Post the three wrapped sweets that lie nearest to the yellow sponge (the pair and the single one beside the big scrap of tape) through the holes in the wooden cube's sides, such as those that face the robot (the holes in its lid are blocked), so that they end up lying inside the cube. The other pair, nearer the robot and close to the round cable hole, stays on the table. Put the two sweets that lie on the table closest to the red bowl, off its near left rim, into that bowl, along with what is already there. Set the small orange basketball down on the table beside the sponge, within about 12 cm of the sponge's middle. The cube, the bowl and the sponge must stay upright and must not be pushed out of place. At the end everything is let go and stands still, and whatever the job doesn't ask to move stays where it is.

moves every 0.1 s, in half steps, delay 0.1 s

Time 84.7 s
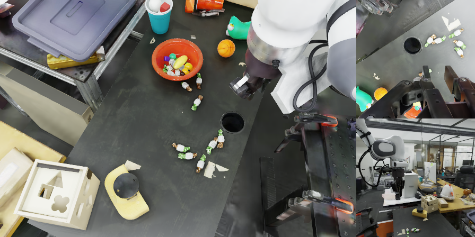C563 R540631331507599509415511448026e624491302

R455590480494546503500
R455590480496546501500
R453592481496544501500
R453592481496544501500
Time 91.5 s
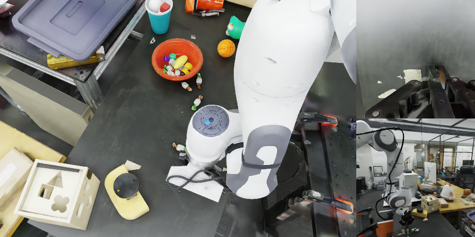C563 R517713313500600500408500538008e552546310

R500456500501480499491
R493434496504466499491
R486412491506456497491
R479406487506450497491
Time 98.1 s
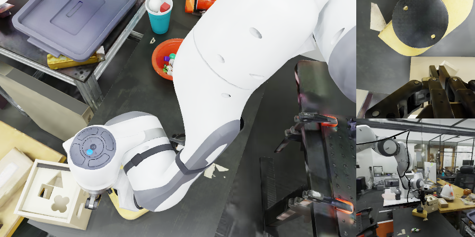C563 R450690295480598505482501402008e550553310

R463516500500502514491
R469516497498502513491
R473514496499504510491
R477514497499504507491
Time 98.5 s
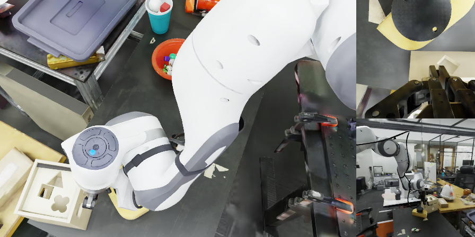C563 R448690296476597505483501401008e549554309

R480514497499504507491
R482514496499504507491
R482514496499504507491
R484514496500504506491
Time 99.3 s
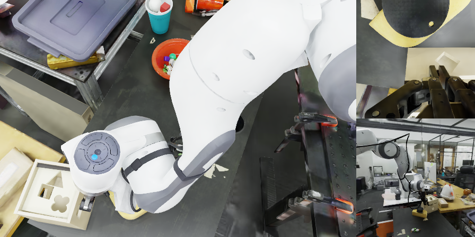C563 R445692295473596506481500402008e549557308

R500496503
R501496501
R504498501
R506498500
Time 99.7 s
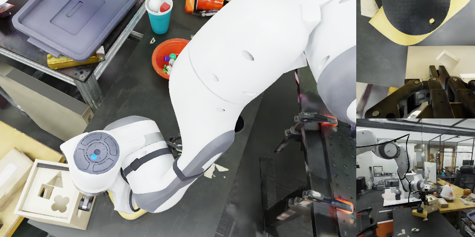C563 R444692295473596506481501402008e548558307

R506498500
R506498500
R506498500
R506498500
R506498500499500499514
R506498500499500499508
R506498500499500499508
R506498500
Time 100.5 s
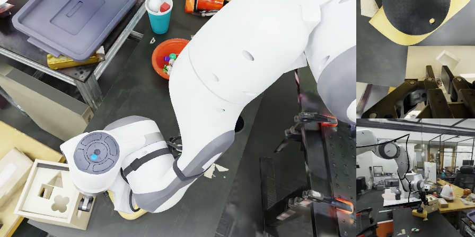C563 R444692295473596506481501402017e548558307

R506498500
R503496500
R501496499
R501496499
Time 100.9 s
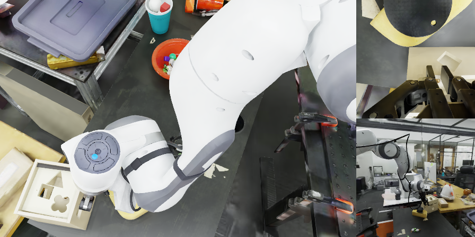C563 R445693295473596506481501402016e548558308

R503496497
R503498497
R521492496
R541486493500498497500
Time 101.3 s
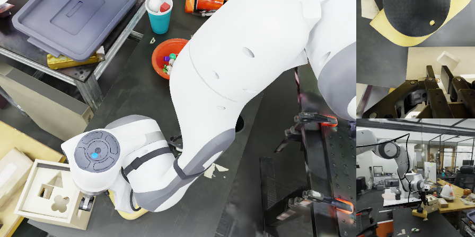C563 R445692295473596505481500402016e549557308

R565480498500496497500
R582474506499496496500
R592476522500496494500
R597478536501496493500
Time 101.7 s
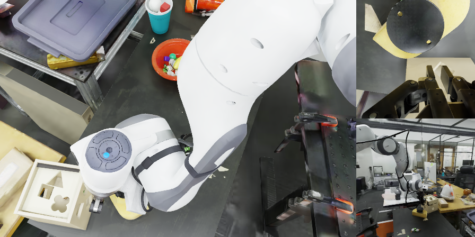C563 R453691293475597503483499401016e550551309

R596482549500494492500
R592486553500492492500
R587488557500490492500
R584488554499490490500
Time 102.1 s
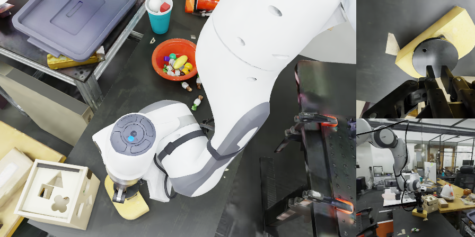C563 R467689300481598503485500401016e554542313

R582490552499488490500
R579490549497488491500
R576492549497488491500
R576494549499488493500
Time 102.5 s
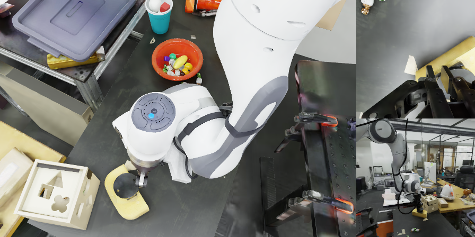C563 R480689308487599502489500401016e557537319

R573500549500488492500
R572504550500488492500
R568512549499488493500
R563518547499488493500
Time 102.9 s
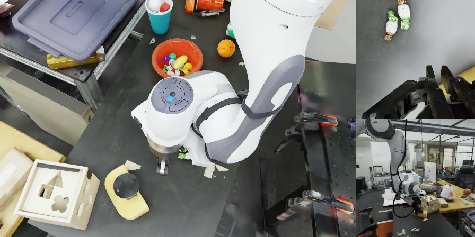C563 R493690315493600501493501400016e560533324

R542514534499490496500
R532518530499492496500
R524518527500492497500
R520520526500492497500
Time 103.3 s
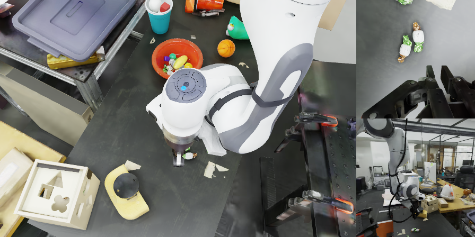C563 R502693320497600500497500400016e562533328

R514520526500494500500
R510520527500494500500
R505522525
R503522525
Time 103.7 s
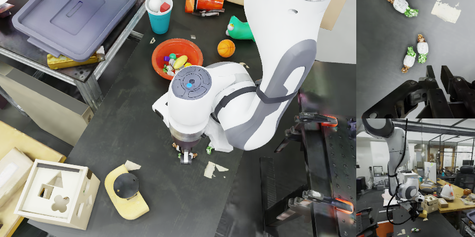C563 R507694322500600500499500400016e563533330

R500522523501496501500
R498524521
R498524521501494501500
R496524521
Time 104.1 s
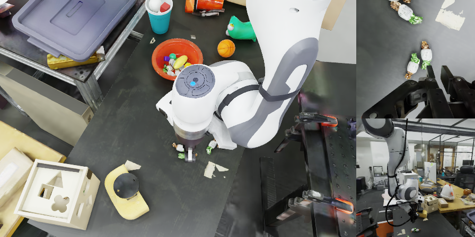C563 R509695323501600500500500400016e563533331

R491522520
R487520515
R484518515
R483516514
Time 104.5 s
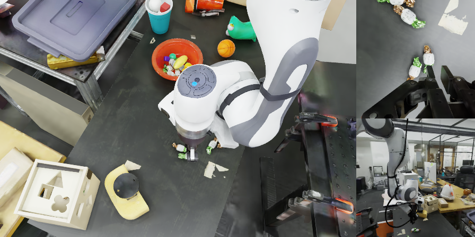C563 R511696324502600500501500400016e563533331

R483516514
R483516514
R484516513
R484514510
R486510506
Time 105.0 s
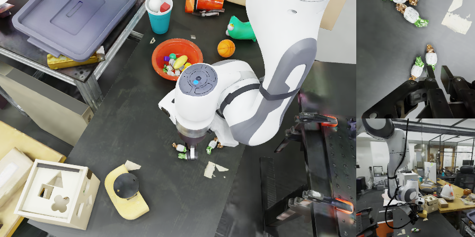C563 R510697326500600500501500400016e563534331

R490504501
R493500499
R497498497
R500496497
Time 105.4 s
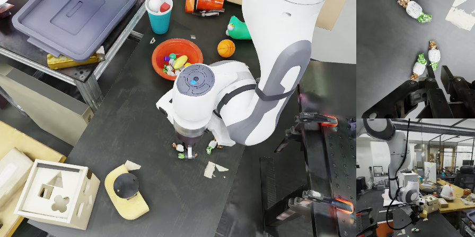C563 R508698326500600500502500400016e562536332

R503496497
R504498499
R504498501
R504498501
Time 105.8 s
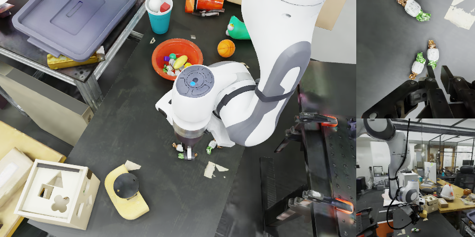C563 R508698326500600500502500400016e562536331

R504498501
R503496500
R503496500
R504496499
R520496500499502499510
R534494500499502499510
R545490500499502499508
R549486502
R538506502
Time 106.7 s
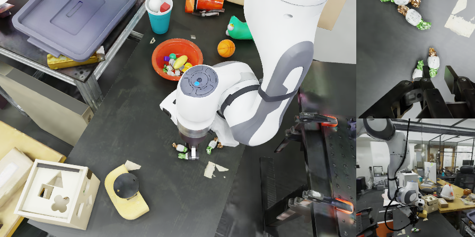C563 R512699326501600500502500400026e562536331

R525526500
R513526496
R504540493
R500546492
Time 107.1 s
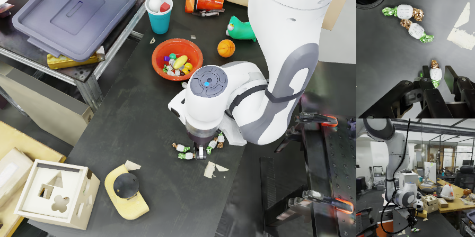C563 R516701327501600500502500400026e561536330

R494550494
R492546497
R487542498
R487538498
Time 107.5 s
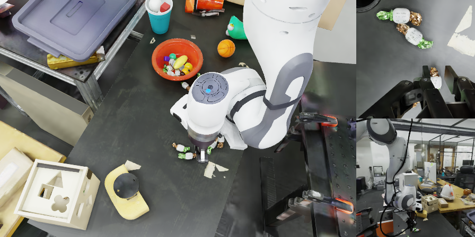C563 R518706326502600500502500400026e559540329

R487534498
R487534498
R490534499
R490532499
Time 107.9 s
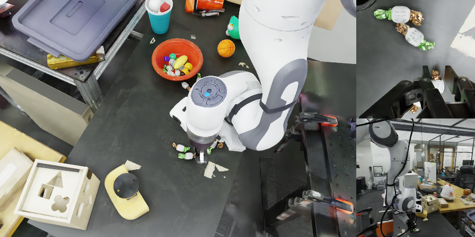C563 R517709327502600500503500400026e557543329

R492526497
R490520496
R490516496
R489512497
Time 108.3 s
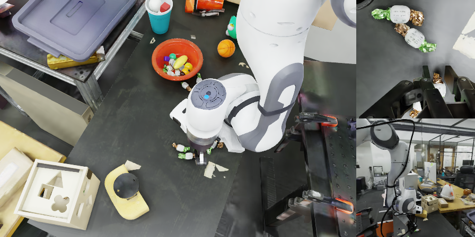C563 R517712327502600500503500400026e556545329

R490512499
R493510499
R496510499
R499506499
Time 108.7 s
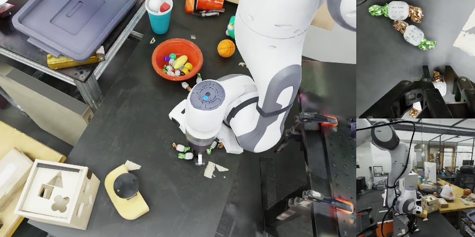C563 R516712326501600500502500400026e556546329

hold
hold
hold
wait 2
R501498501500500500473
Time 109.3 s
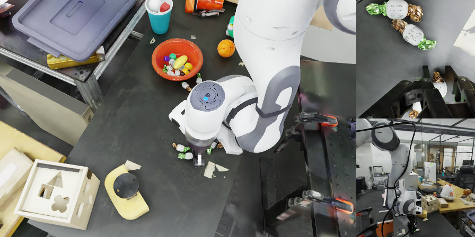C563 R516713326500600500501500400026e556547329

R501498501500500500473
R503498500500500500476
R503498497500500500487
R503498497500500500491
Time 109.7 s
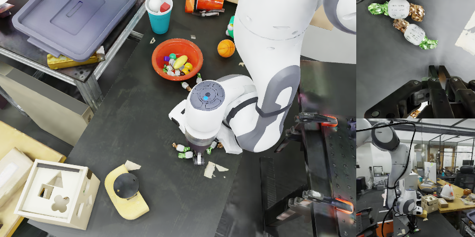C563 R516713327500600500501500400009e556547329

R503498497500500500491
R503498497500500500491
hold
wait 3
R499476499
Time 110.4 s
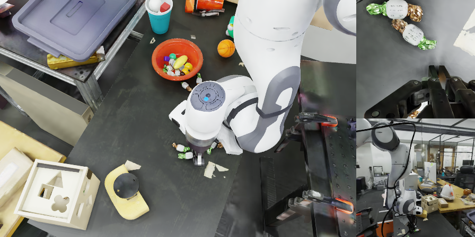C563 R516713326500600500501500400009e556547328

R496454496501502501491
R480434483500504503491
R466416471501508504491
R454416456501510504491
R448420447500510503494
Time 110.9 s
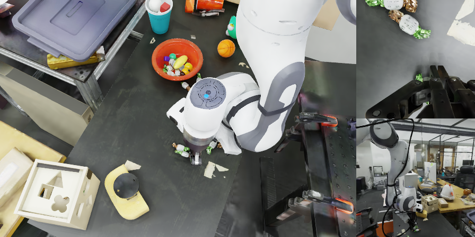C563 R512707324497600500500500400003e557543327

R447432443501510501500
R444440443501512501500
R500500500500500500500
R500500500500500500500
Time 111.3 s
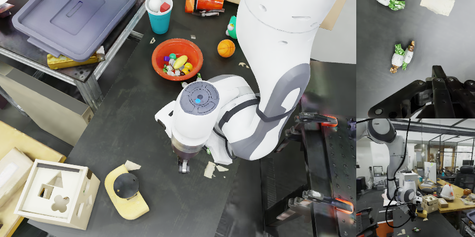C563 R503699316493600500496499400000e558537323

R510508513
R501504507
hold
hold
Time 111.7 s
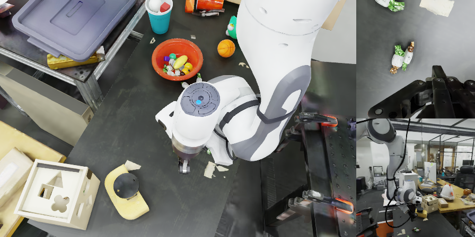C563 R504699317493600500495500400000e558537322

hold
R511510511499510496518
R527520521499522493518
R542532531497534491515
R553538537497542489505
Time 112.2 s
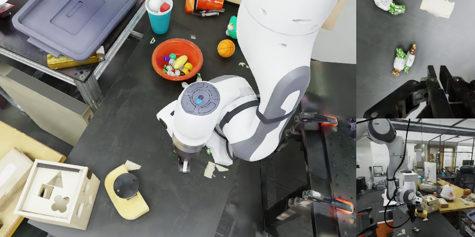C563 R505700317494600500493500400012e558537322

R541530527497532491500
R532534521497528494500
R523534517497524494500
R517530511499520496500
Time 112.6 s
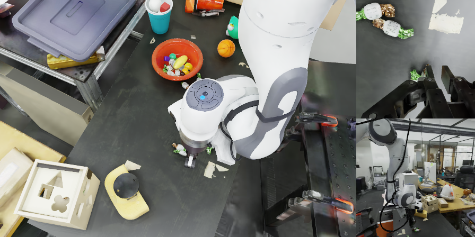C563 R512705323499600500476500403018e557540324

R507532507497514497500
R497532506499510499500
R490534504497508500500
R487528504499506501500
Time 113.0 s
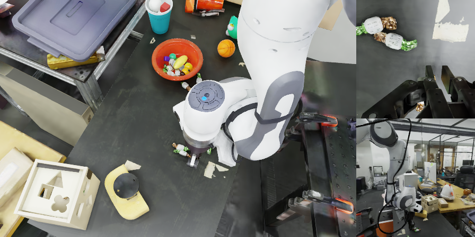C563 R515708323501600500471500404018e556543324

R483524506
R482522507
R479520507
R477516508
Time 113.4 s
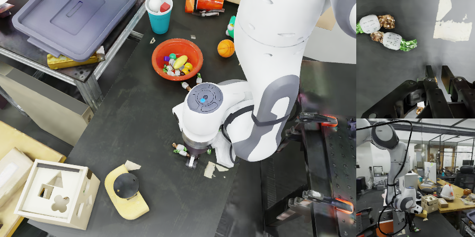C563 R514711324500600500470500405018e555545325

R476514510
R480512508
R486510506
R491510503
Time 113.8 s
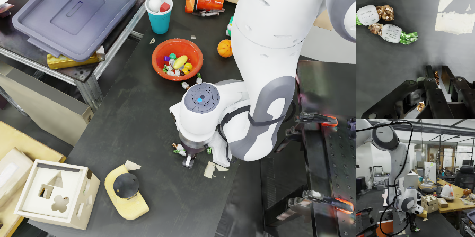C563 R512712325499600500470500405018e555546325

R493510501
R494508500
R494508500
R496508499
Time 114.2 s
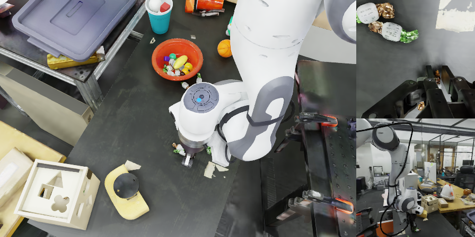C563 R511712325499600500469500405018e555547325

R496506499
hold
hold
hold
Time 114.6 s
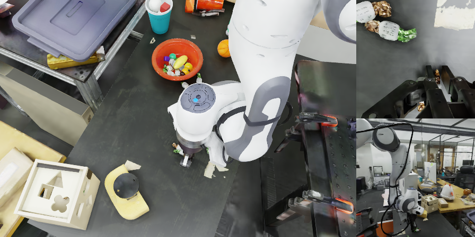C563 R511713325500600499467499405018e555548326

hold
hold
hold
hold
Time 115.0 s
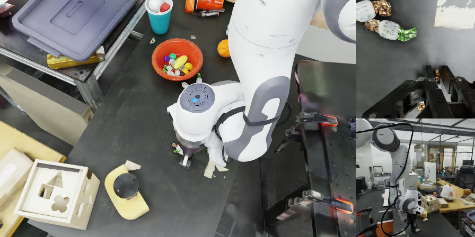C563 R510713325500600499468499405018e555548326

hold
hold
hold
R503498500500500500482
R503498500500500500482
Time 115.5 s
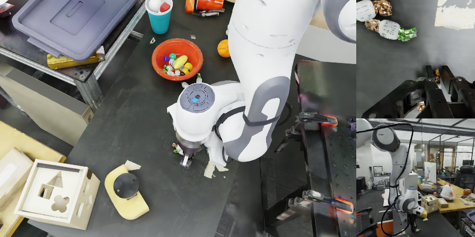C563 R510713325500600499468499405016e555548326

R503498500500500500485
R503498500500500500490
R503498500500500500490
R503498500500500500490
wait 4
R501478499
R501456499501498501490
R492432491501496504490
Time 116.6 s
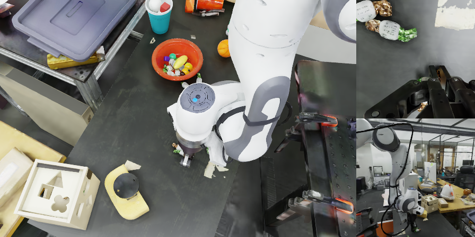C563 R511713325500600499468499405010e555547326

R480412486501496504490
R465410473503494506490
R456414461503494506490
R448428453503492506490
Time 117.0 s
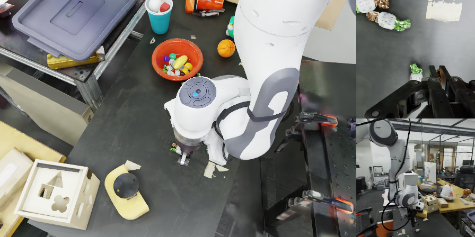C563 R507704323497600499470498405010e557541325

R444442449504494504490
R440452444504494504490
R434458444506494506490
R427462446506496506490
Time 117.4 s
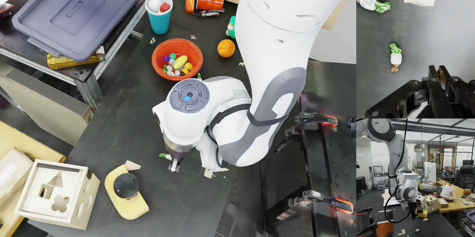C563 R500696315494600499475498403010e558535321

R423464447506496506490
R420464447504498507490
R420464447504498507490
R420464447504500507490
